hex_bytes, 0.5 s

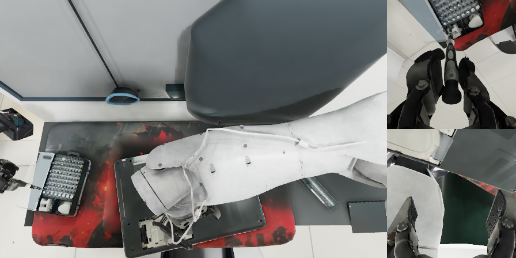R 1 657 -6, 16 95 -28, 79 4 61, 91. L -389 562 78, 4 100 -7, 83 -8 -55, 16. Camera 760, -1 94 33, 100 1 0

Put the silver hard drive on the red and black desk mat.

9325437CE86A800A4E3A9800800800800800800FFF
